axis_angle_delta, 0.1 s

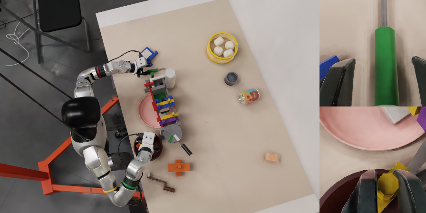R 245 -74 127, 32 69 -64, 90 -43 -1, 12. L 330 306 30, 84 -3 -54, -3 -100 -1, 37. Camera 224 -340 1413, 7 29 -95, 97 -24 0

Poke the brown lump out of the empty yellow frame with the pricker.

right position: 0.0 0.0 0.0; gripper: 0.0
left position: 0.8 -0.2 -1.4; rotation: 0.06 0.10 -0.99 0.5; gripper: 3.2
